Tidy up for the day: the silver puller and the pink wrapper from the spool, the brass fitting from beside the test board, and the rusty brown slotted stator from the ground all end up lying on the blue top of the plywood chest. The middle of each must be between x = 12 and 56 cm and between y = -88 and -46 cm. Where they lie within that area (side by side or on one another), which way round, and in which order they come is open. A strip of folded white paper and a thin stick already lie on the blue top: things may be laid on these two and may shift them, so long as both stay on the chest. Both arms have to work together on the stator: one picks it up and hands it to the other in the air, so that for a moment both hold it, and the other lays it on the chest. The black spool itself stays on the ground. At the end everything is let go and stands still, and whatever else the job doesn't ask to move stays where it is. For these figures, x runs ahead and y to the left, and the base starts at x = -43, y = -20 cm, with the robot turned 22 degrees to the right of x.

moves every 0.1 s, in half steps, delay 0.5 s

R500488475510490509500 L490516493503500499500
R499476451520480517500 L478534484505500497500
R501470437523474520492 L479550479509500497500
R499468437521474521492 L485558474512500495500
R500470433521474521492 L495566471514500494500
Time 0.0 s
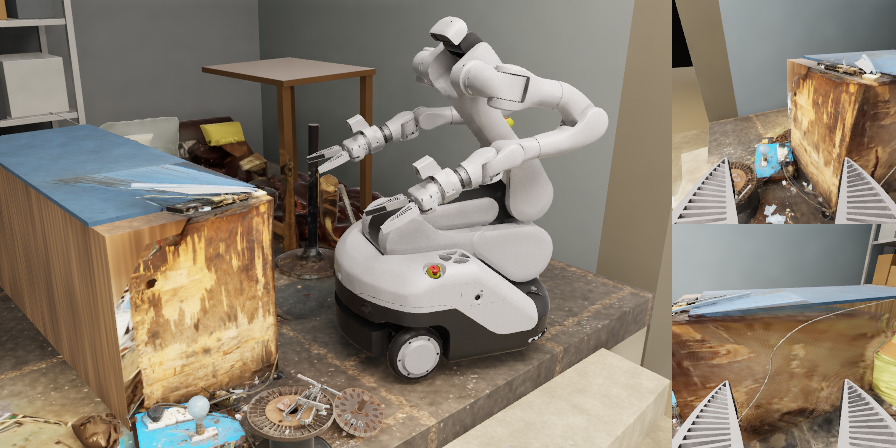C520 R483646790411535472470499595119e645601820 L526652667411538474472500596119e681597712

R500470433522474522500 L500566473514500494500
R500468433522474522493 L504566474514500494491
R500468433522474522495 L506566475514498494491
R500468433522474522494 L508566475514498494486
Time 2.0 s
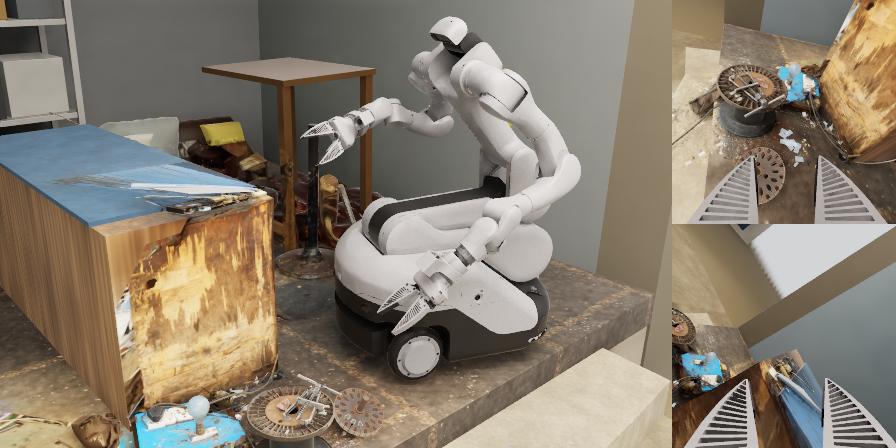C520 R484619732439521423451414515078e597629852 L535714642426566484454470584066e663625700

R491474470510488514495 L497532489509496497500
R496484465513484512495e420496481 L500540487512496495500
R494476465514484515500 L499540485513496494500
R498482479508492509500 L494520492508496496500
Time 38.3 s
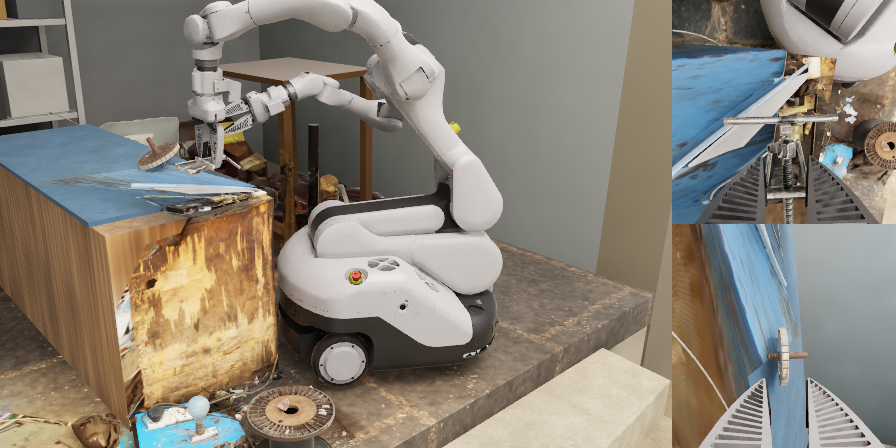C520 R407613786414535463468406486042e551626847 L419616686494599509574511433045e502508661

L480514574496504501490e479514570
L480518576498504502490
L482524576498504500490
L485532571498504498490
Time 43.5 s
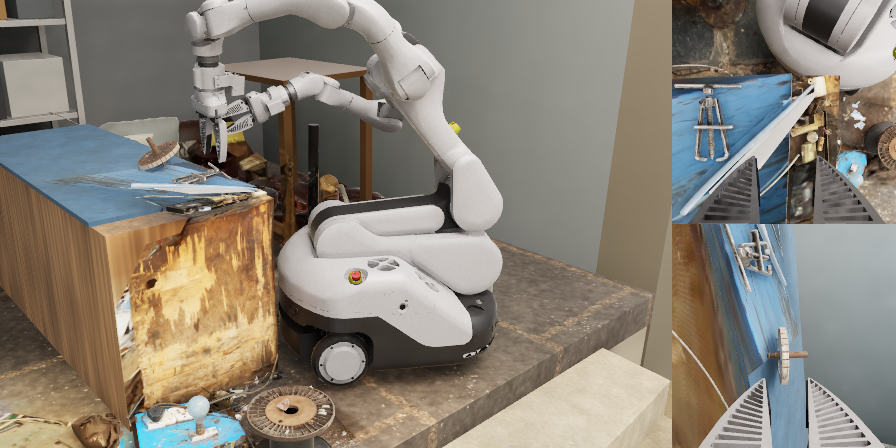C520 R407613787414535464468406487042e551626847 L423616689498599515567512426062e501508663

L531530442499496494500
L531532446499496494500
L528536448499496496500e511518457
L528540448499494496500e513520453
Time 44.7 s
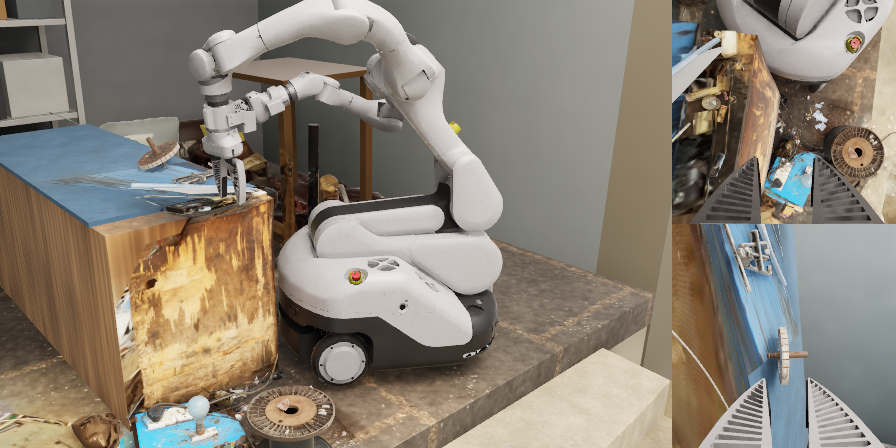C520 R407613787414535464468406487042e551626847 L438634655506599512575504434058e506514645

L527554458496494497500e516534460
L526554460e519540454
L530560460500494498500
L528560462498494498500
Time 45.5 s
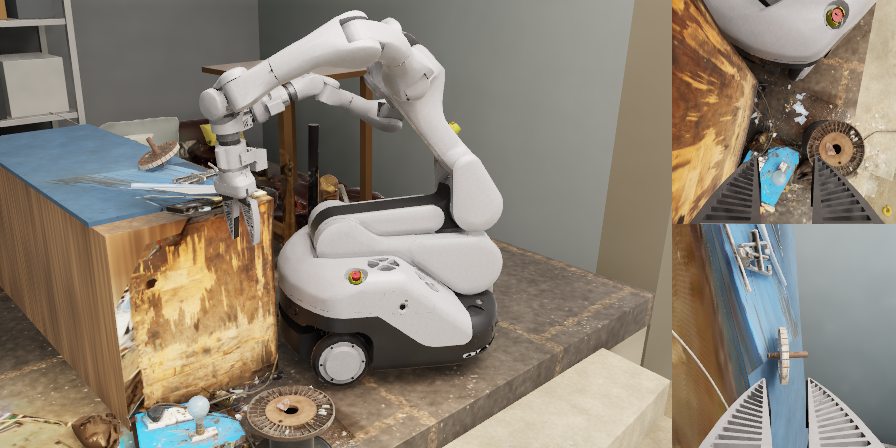C520 R407613787414535464468406487042e551626847 L448654636508599508579498439058e510525632

L529564466498496500500
L525564467e516544474
L525562467498496500500e518548472
L533568467498496500500
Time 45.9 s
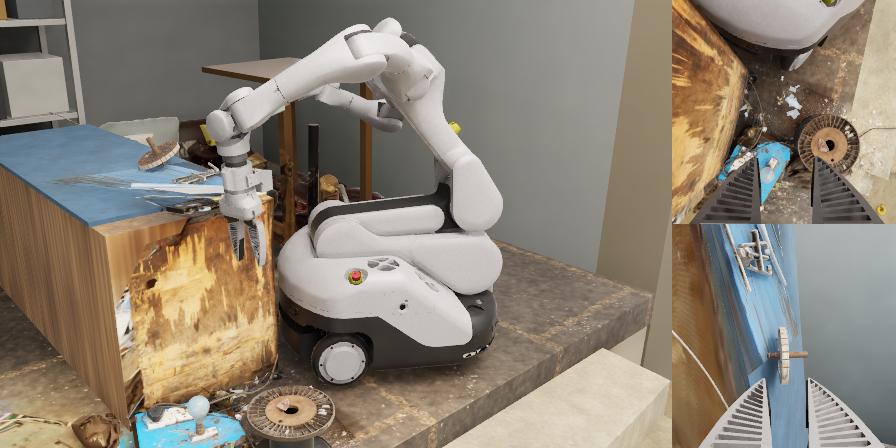C520 R407613787414535464468406487042e551626847 L452666627508600506581497441058e512533626

L531568466
L525564469500498502500
L527566470
L527566472498498500500
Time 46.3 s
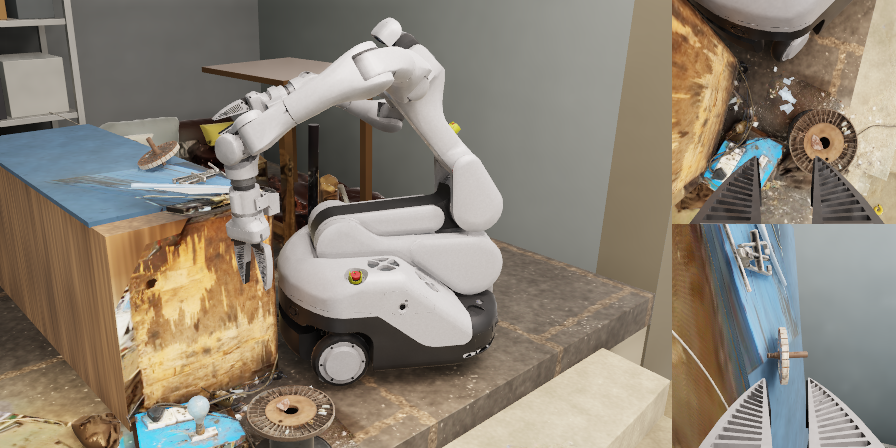C520 R407613787414535464468406487042e551626847 L456678619507600504582497442058e514541621

L527566472498498502500e503542490
L525568471e503542490
L531572472500498500500
L530572474500500500500
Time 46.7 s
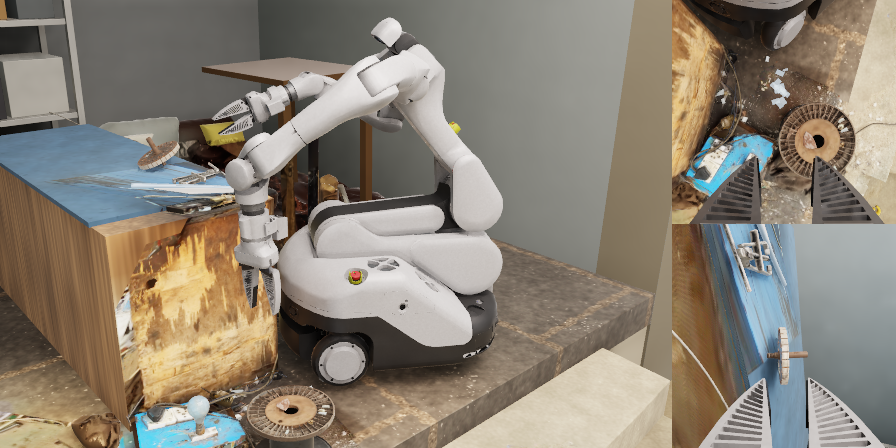C520 R407613787414535464468406487042e551626847 L460690613505600503582498443058e515547619

L526570478500500502500
L523566479
L521558481498500500500
L517546484
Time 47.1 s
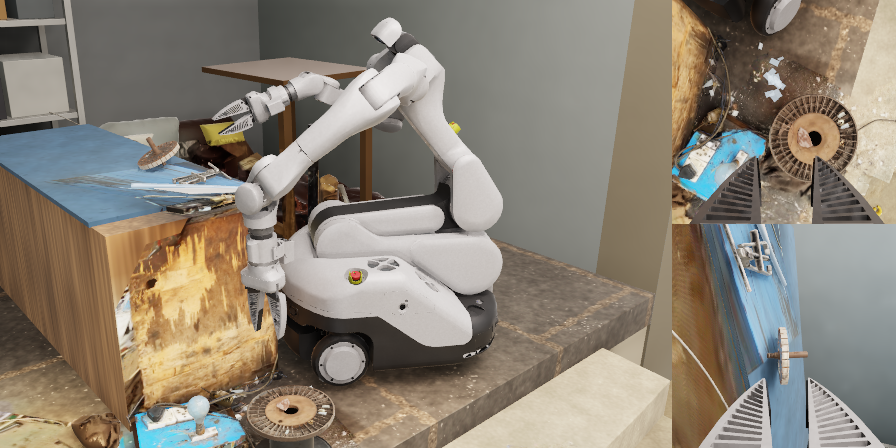C520 R407613787414535464468406487042e551626847 L464704606503600501583499445058e514555618

L512536490500500502500
L509530493
L509526495
L507520495
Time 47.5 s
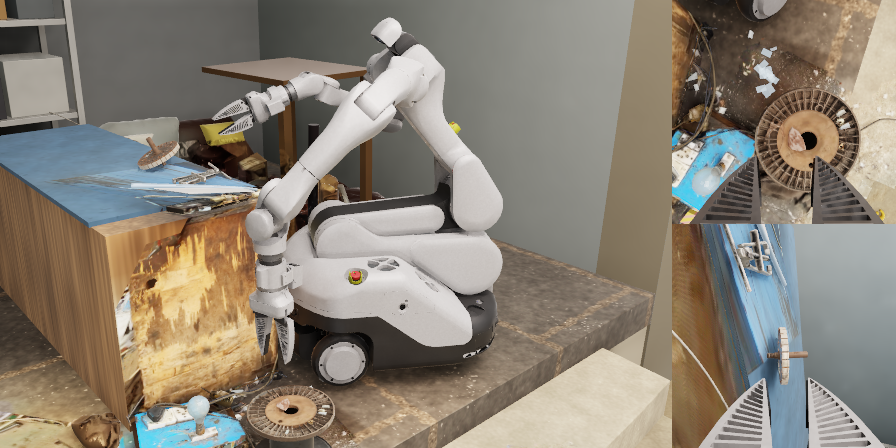C520 R407613787414535464468406487042e551626847 L467715602501600501583500445058e512561618

L505516497
L502514498
L502512498
L502512500
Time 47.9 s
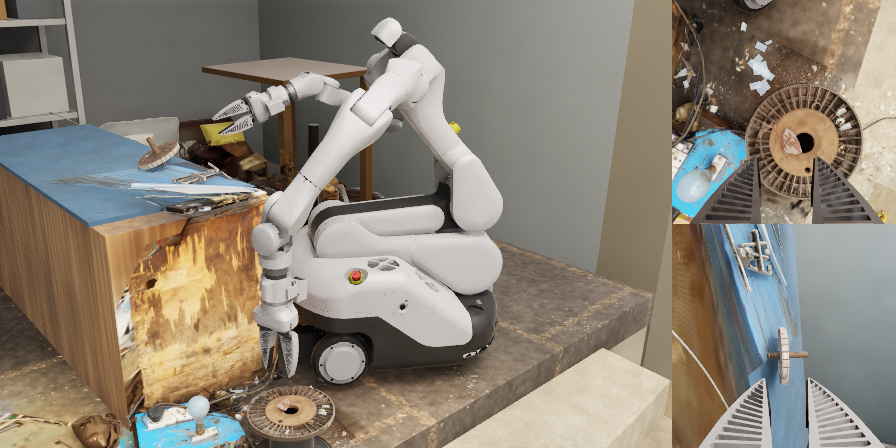C520 R407613787414535464468406487042e551626847 L469723600500600501583501445058e509566619

L504510503
L503508505
L501506504
L499504504
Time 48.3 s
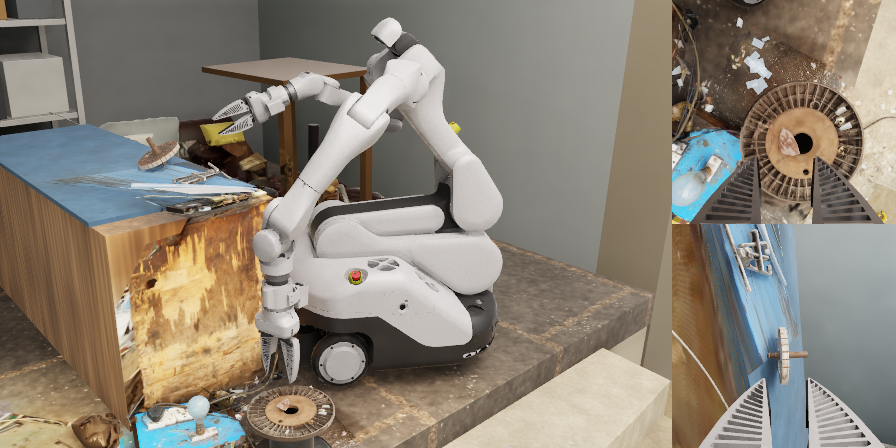C520 R407613787414535464468406487042e551626847 L469725599500600500583500445058e508568620

L499502504
L499500506
L499500506
L499500506
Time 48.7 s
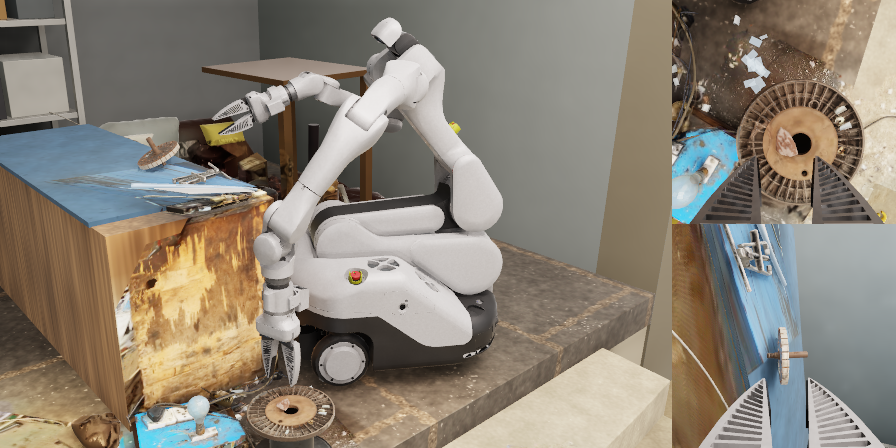C520 R407613787414535464468406487042e551626847 L470727598500600500583500444058e507570621

L501500504
hold
hold
hold
hold
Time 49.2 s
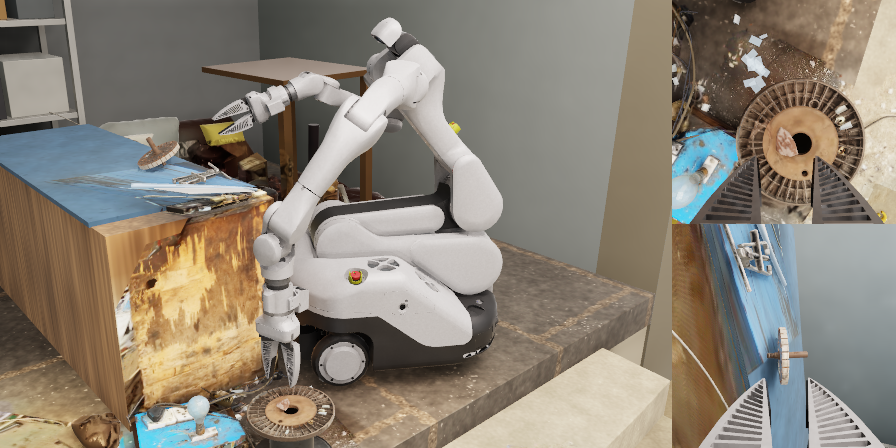C520 R407613787414535464468406487042e551626847 L470727598500600500583500444058e507570621

L500528500498504502500
L500556500
L507570495
L511570496498504498500
L511558496
L512544500
L508528501
L506516501
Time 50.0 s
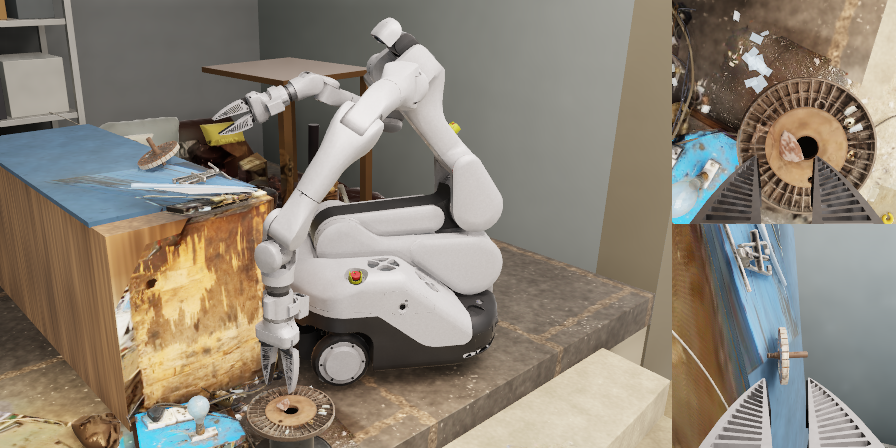C520 R407613787414535464468406487042e551626847 L469733599498600500582502443058e504575623

L502508500500500500460
L500504500500500500460
L500502500500500500478
L500502500500500500489
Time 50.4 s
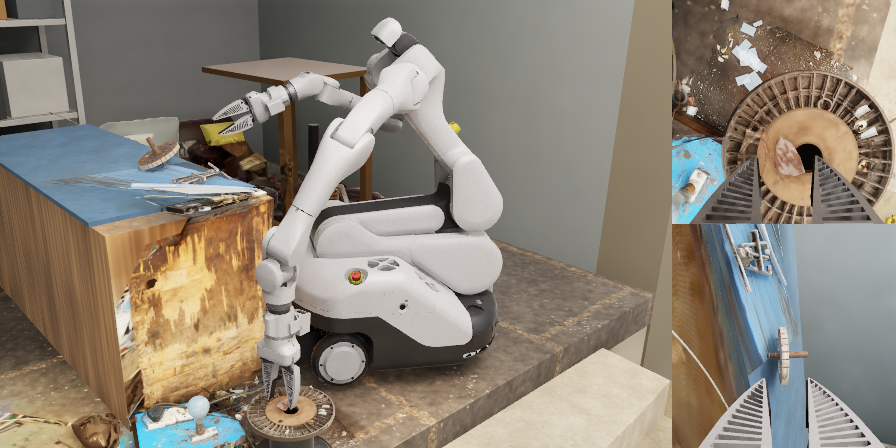C520 R407613787414535464468406487042e551626847 L470743599499600500582501442058e500584628

L500502500500500500490
L500500498500500500491
L500500500500500500491
L500482500
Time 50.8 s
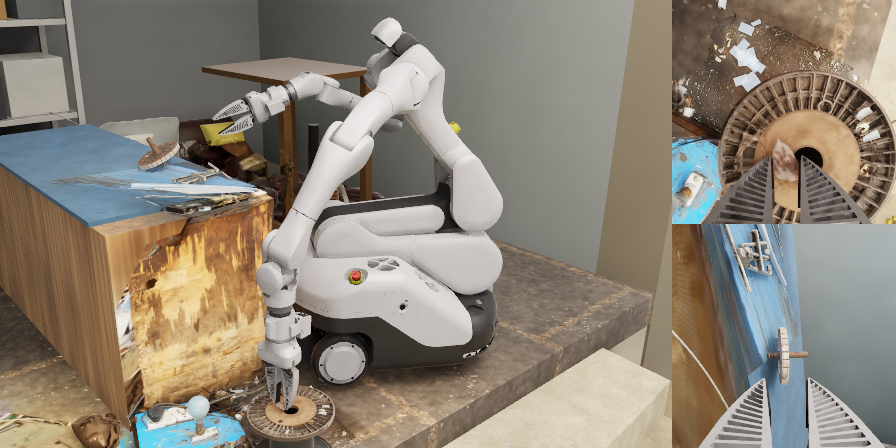C520 R407613787414535464468406487042e551626847 L470745599499600500582501442027e500586629

L500464500
L495434491
L493414491
L487410492e555426456
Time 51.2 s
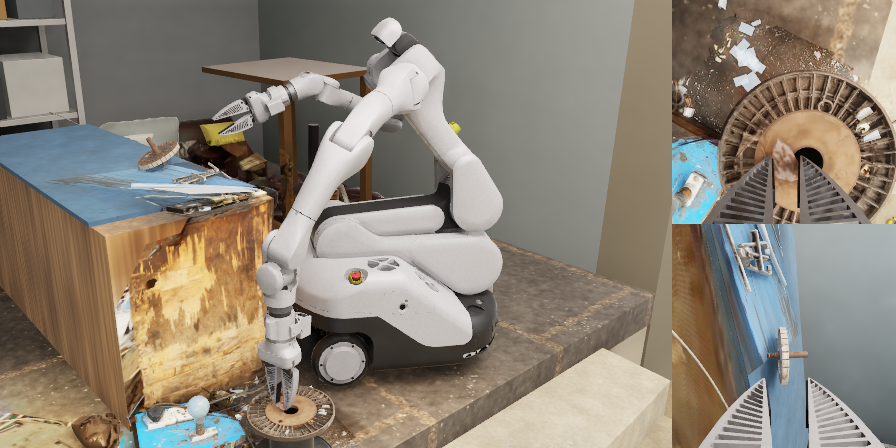C520 R407613787414535464468406487042e551626847 L470745599499600500582501442026e500585628

L485412494e561436461
L497450495
L495480495
L501496494
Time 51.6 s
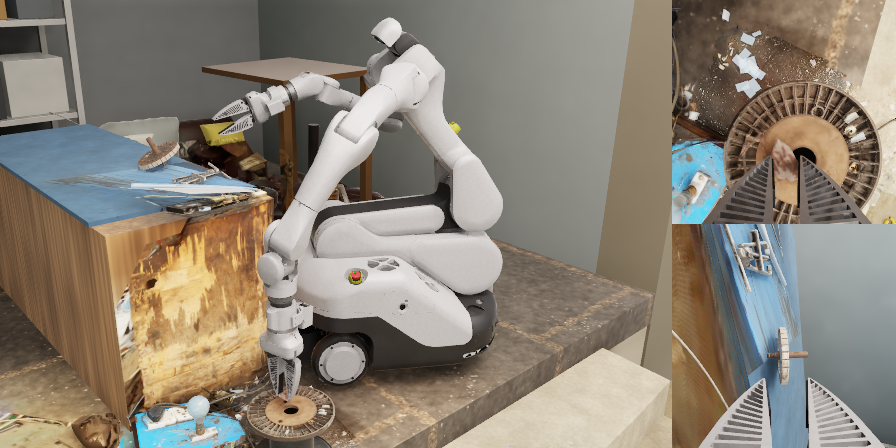C520 R407613787414535464468406487042e551626847 L472734600501600501581500442026e504576623

L503498494
L503500494
L503500494
L503500496
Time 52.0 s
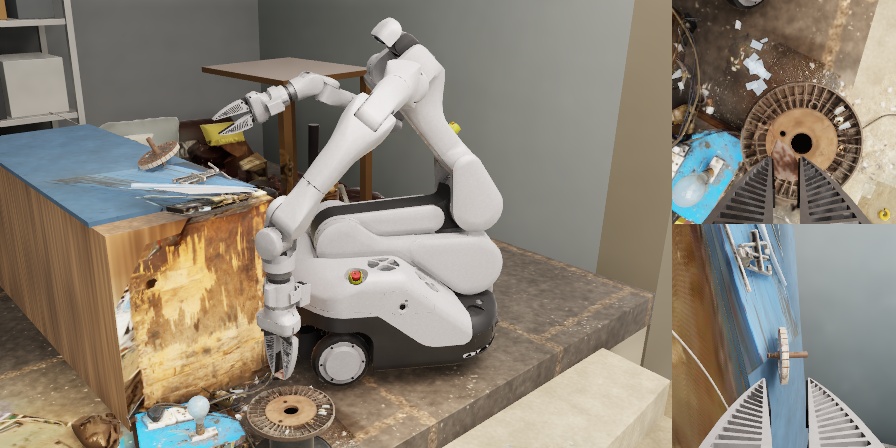C520 R407613787414535464468406487042e551626847 L470724599499600501582501443026e511567618

hold
hold
L493466507
L485432516500500498490
L467402533
